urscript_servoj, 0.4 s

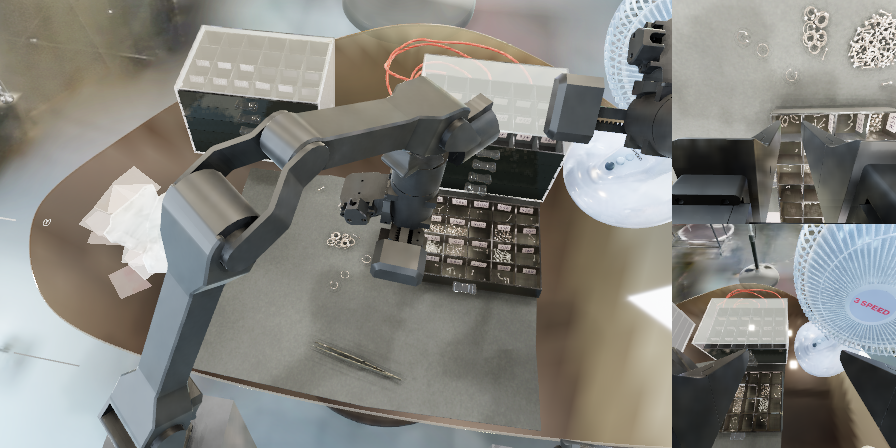R joints 0 70 74 -44 0 0, 356 -232 276, 77 -1 -64, -1 -100 0, 85. L joints -41 119 95 -68 0 -127, 294 -23 52, -3 3 -100, 100 -6 -3, 19. Camera -119 -1 702, 55 9 -83, 16 -99 0
servoj([-0.0061, 1.2252, 1.2910, -0.7593, -0.0025, 0.0006]) # right
rq_move(3) # right
servoj([-0.7105, 2.0803, 1.6613, -1.1914, -0.0018, -2.2179]) # left
rq_move(199) # left

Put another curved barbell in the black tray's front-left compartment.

servoj([-0.4993, 1.9741, 1.5019, -1.1265, -0.0529, -1.5107]) # left
rq_move(212) # left
